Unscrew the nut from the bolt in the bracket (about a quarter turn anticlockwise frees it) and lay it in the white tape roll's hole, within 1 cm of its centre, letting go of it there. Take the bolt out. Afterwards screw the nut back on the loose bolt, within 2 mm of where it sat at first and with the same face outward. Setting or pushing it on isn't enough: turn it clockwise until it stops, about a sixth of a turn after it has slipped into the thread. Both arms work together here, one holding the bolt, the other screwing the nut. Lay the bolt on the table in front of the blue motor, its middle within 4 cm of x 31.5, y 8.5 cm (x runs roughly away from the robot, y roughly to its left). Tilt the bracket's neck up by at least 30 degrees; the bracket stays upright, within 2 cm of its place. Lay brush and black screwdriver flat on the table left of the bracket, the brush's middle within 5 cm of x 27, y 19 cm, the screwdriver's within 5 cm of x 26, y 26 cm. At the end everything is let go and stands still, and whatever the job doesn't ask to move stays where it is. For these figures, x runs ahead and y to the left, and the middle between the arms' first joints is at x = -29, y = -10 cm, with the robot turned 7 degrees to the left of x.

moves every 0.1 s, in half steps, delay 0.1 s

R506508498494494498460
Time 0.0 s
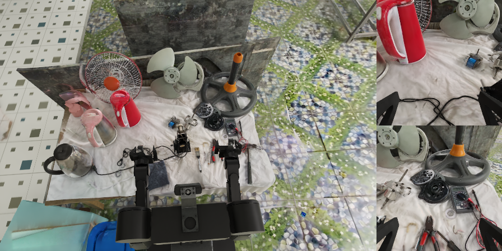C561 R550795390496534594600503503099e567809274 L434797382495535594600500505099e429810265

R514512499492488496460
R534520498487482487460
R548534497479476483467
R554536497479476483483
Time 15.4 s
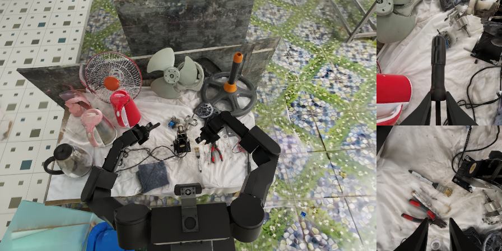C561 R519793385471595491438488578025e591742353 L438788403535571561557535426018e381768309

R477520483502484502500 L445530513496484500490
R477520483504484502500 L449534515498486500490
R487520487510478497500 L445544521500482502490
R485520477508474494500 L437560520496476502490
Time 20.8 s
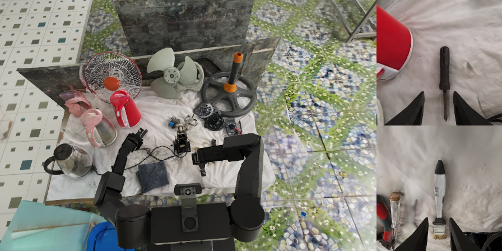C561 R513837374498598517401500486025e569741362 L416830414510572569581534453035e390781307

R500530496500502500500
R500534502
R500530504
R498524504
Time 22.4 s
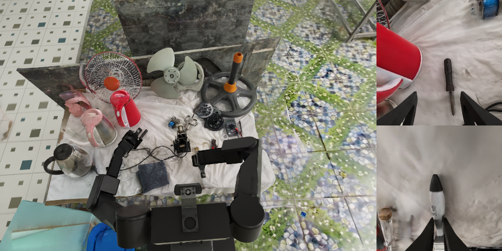C561 R514844374498598518401500487011e568746361 L418814410521561576573542446053e383776301

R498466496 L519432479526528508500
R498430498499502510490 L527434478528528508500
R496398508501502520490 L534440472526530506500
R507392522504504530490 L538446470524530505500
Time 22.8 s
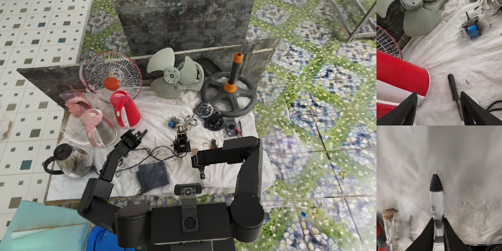C561 R512839371495599515401496488011e571744360 L422802407533549581561554442053e377772297

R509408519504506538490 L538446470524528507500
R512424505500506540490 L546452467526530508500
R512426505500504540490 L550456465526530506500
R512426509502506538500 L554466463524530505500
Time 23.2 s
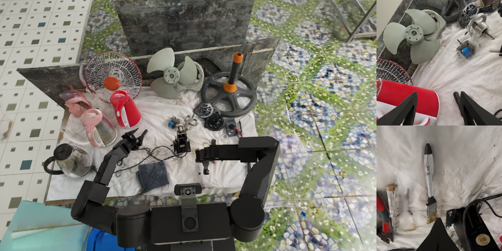C561 R512822373466593515406467491000e590737354 L430789400551532580545569443053e373768293

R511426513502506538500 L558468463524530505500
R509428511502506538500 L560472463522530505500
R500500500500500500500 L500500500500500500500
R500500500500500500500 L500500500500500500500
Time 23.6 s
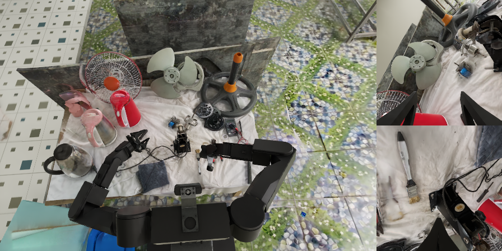C561 R514812375449584518414450494000e601734348 L439783395562524575536577446053e372767292

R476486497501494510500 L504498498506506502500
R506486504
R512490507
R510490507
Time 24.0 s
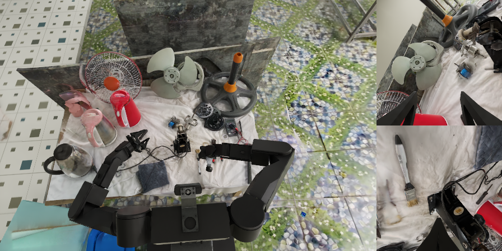C561 R511813374447583516415448492000e600735348 L439783395563523574535577447053e372766291

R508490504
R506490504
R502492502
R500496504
